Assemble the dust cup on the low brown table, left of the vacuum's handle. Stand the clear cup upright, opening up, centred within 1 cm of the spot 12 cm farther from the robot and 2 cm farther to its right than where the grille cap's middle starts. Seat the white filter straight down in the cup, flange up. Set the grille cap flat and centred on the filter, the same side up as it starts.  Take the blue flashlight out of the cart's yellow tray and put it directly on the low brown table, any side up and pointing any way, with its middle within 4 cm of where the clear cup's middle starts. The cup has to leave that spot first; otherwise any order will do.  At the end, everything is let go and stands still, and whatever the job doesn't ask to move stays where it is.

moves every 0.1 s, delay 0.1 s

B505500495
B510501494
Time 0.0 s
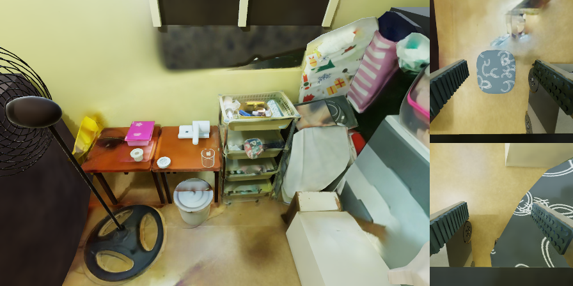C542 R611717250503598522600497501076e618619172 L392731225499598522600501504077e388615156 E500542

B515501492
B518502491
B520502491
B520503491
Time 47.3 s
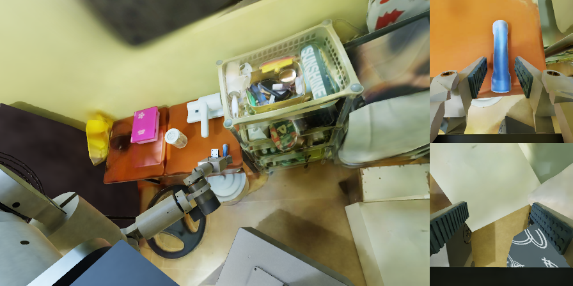C561 R603710195513598518589497455076e573612122 L431705317501589546600501495037e387620233 E534574

L499468483500500499508
L499464481500500500514
L499462479500500500509
L500478487500500500506e495498493
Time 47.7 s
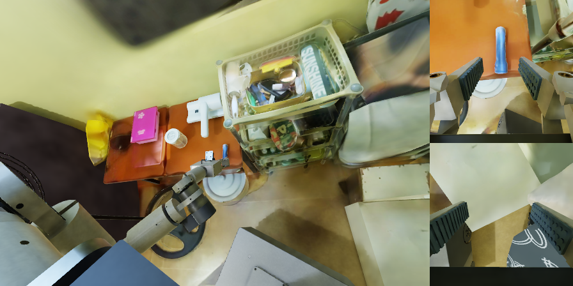C561 R603710195513598518589497455076e573612122 L431688308501589546600501495051e386618225 E534574

L501496497e495501504
hold
hold
hold
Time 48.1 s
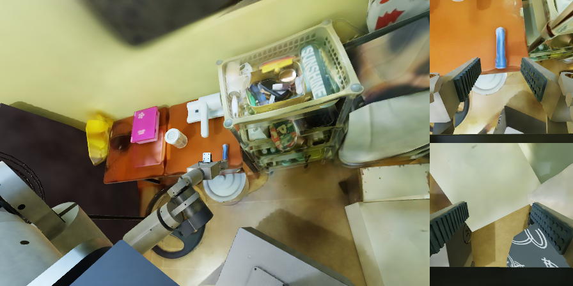C561 R603710195513598518589497455076e573612122 L431687307501589546600501495052e385618224 E534574

hold
hold
hold
hold
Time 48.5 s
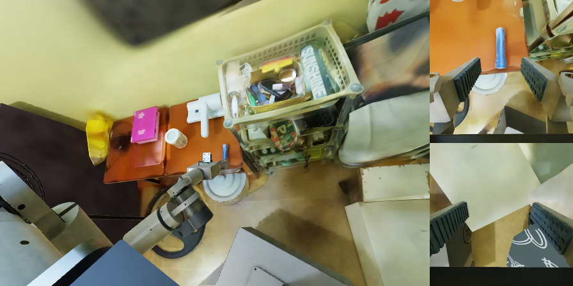C561 R603710195513598518589497455076e573612122 L431687308501589546600501495052e386618224 E534574

hold
hold
hold
hold
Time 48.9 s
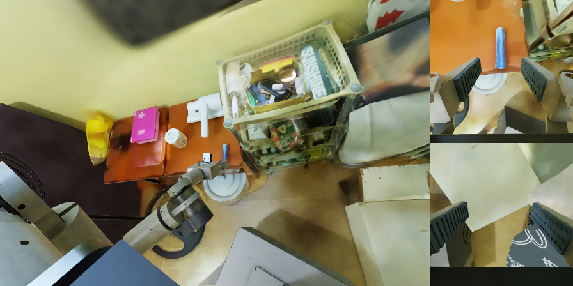C561 R603710195513598518589497455076e573612122 L431687308501589546600501495052e386618224 E534574

hold
hold
hold
hold
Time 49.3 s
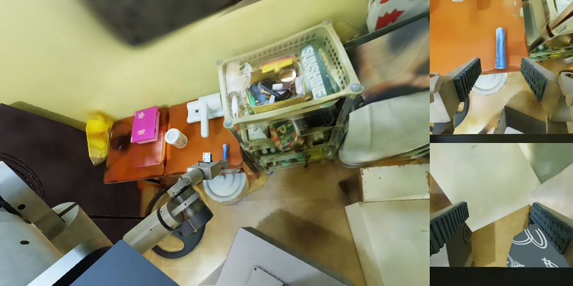C561 R603710195513598518589497455076e573612122 L431687308501589546600501495052e386618224 E534574

done
